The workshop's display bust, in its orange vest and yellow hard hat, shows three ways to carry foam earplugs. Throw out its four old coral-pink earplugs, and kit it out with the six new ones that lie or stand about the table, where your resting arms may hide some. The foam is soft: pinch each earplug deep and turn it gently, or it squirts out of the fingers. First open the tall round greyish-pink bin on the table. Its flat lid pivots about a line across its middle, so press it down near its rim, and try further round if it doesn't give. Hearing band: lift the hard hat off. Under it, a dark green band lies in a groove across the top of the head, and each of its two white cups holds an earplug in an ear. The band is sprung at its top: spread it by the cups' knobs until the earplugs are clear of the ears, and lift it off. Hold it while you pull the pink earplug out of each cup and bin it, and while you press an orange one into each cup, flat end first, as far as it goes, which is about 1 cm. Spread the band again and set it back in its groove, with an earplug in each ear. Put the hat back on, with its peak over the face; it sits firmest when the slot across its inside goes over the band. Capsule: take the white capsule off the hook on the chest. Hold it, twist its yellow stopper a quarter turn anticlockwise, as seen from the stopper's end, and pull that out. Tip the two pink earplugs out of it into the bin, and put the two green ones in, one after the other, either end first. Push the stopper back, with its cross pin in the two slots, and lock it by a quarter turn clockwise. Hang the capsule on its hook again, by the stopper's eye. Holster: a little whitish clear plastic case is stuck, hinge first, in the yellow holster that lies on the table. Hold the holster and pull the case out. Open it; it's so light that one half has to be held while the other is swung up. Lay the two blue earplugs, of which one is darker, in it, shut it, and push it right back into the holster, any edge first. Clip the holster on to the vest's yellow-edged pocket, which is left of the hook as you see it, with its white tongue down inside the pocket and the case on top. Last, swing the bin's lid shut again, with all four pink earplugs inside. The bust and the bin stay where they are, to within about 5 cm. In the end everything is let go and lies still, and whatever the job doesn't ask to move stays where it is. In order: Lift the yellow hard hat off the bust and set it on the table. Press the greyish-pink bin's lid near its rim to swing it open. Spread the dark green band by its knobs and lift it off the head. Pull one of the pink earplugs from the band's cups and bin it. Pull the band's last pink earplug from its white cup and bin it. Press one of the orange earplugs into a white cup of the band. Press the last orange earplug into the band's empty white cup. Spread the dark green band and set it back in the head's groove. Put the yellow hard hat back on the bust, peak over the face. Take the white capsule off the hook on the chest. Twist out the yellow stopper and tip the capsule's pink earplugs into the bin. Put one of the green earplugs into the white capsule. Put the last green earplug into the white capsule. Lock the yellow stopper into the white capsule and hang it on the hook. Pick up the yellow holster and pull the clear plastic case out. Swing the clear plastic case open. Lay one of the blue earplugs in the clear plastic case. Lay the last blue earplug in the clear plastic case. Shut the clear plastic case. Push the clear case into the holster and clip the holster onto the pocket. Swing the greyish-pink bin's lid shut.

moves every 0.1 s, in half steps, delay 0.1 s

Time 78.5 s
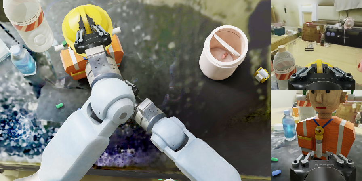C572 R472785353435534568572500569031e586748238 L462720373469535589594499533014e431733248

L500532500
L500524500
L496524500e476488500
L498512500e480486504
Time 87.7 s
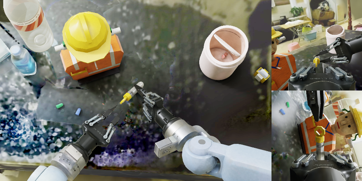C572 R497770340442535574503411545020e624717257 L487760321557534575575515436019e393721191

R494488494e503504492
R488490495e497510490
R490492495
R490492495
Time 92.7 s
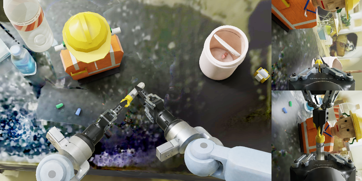C572 R497768338441534573499409542020e625716256 L493762327559533574532407517004e423743184

L487492485e463480491
L489492487e458478495
L493494489
L497492492
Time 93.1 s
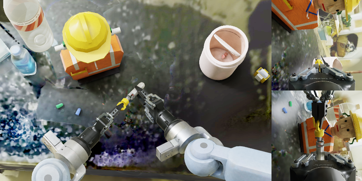C572 R497768338441534573499409542020e625716256 L490762325558534574532407517004e419740182

L495492490
L493492489e474484494
L495492492e472484498
L500496496
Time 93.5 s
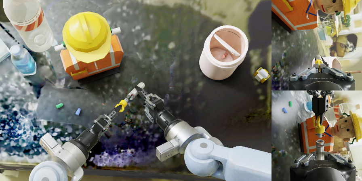C572 R497768338441534573499409542020e625716256 L488761322558534574532407518004e416738181

L504494500
L502494500
L502494500
L502496500
L502496500
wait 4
R529482512502510502490 L482508497491504509496
R556466524502520502490 L464522493480506521496
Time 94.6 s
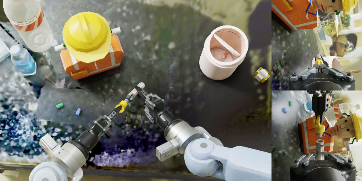C572 R500767339444533575501409541020e626715255 L488762321559537572534408520005e413737183

R582450532502526502490 L442526496473508532496
R594436535502530504490 L434530491467512538496
R601434540504534504490e517516429 L428530495467512540496e435458585
R597434540504534504490e480586362 L428532495467512542496e443454594
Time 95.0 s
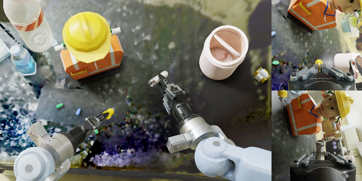C572 R517757347459532585510408539020e629714249 L477769318552564557554424536005e405733193

R609450538502538506490 L424538494465512543496
R625456542501542508490 L428536495465514539496
R627470544502542506490e410586397 L426536496465512539496
R623474545502542506490e397578426 L426538494463512541496e484454605
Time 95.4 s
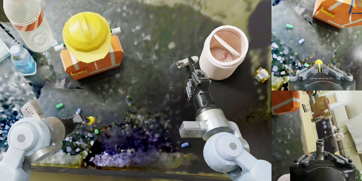C572 R539746356482528594522408532020e619731224 L461778315532589532577456546005e398725212

R623492545502542506490 L434536495465512537496e486450601
R625502548502542504490 L428536497469510538496
R625514548500540504490e394550492 L452536496476508526496
R625514550502540506490 L460532499482504521496e487442559
